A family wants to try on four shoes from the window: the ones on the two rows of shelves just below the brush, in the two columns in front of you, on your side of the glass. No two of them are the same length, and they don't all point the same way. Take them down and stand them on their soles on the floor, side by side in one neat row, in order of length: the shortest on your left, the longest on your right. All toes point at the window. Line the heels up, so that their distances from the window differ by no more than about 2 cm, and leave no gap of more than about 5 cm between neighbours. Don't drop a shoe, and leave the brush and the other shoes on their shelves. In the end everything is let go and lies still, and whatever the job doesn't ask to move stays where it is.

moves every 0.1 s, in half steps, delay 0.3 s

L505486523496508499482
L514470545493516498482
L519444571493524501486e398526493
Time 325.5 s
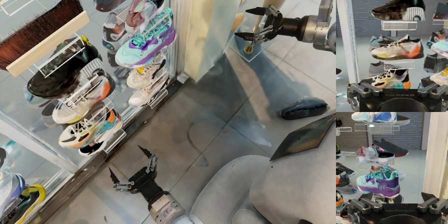C565 R552648396414531540541497591104e676657303 L464683301437525573576501565104e573663179

L523440584490528498500e374532503
L524430594487532501500
L527422599489534500500
L526420601489534500500
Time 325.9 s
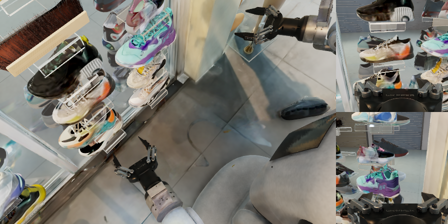C565 R552648396414531540541497591104e676657303 L466679308444531577582502558087e563666178

L524428596484536504500
L524436596482538504500e221346549
L514432595484536507500e280344581
L516430596484534504500
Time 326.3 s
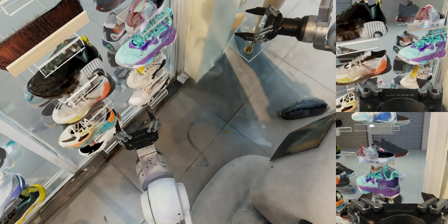C565 R552648396414531540541497591104e676657303 L472666327464539585592503538086e521666179

L514428598483534503500e360338611
L513424602483534503500e384328619
L511424603483534503500e411320623
L513422608483536503500e436320629
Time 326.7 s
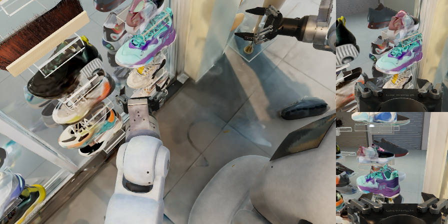C565 R552648396414531540541497591104e676657303 L480654348489549586599504510086e474635195

L506422603484534504500
L497432589487526504500
L499448576487522501500
L492472544493510501500
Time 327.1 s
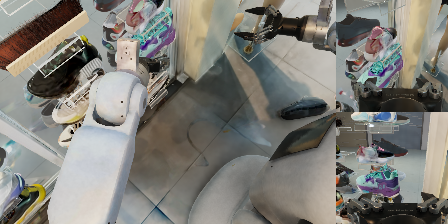C565 R552648396414531540541497591104e676657303 L487641367512559580599502483086e458605217

L483490517
L493504498
hold
hold
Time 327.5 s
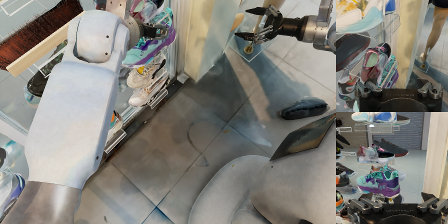C565 R552648396414531540541497591104e676657303 L488632380522564574596502471086e458587234

L480504517
L464506535
L451506550
L447506554e512466550
L461506535e512458533
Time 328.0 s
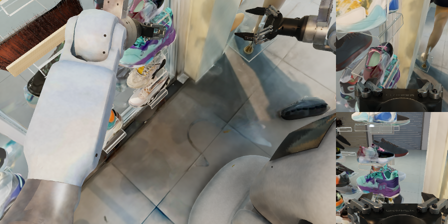C565 R552648396414531540541497591104e676657303 L486633381522564574596502471086e458586236

L471512534
L482520542
L491518534
L495522524e511476528
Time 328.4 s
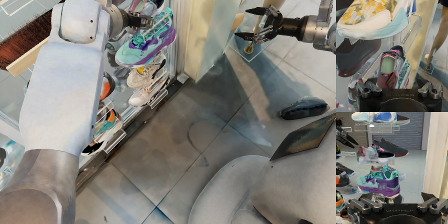C565 R552648396414531540541497591104e676657303 L478634390521564574596501471086e460582244

L503522525e514470528
L504526524
L498516516
L501512513
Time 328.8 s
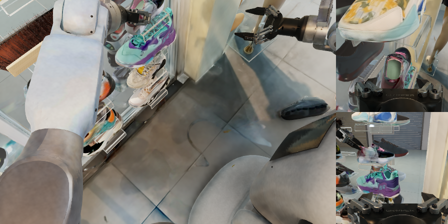C565 R552648396414531540541497591104e676657303 L477637397522563574596501471086e461580250

L503512514e511482517
L504512513e512476519
L498512510
L500508508
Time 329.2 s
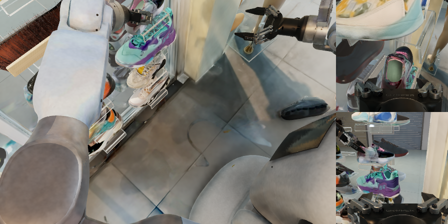C565 R552648396414531540541497591104e676657303 L478641400522564574596501471086e463579254

L503504506500500500460
L500502503500500500460
L499500501500500500460
L506502500500502500460
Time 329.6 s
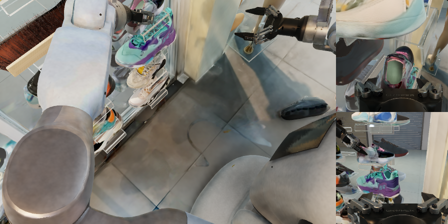C565 R552648396414531540541497591104e676657303 L478642402521564574596502471086e464577257

L508502500500502500460
L507502499500502500460
L507502499500500500460
L506496500
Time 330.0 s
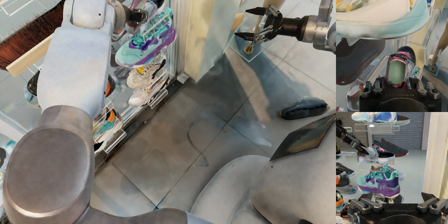C565 R552648396414531540541497591104e676657303 L477642402520564574596502472056e464577257

L506490500e507478504
L504490499e507478504
L499490501
L494492503
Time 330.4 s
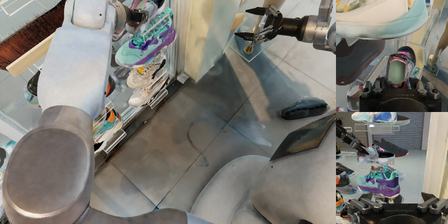C565 R552648396414531540541497591104e676657303 L478642402520564574596502472056e465576257

L493492504
L493492504
L493492504
L494492503
L494492503
L494494503
L496496501
L497496500
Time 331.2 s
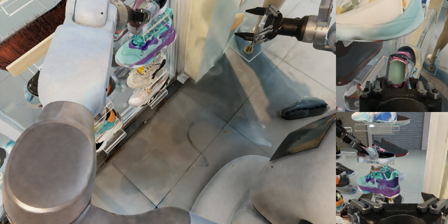C565 R552648396414531540541497591104e676657303 L479642402521564574596502471055e465574258

hold
hold
hold
hold
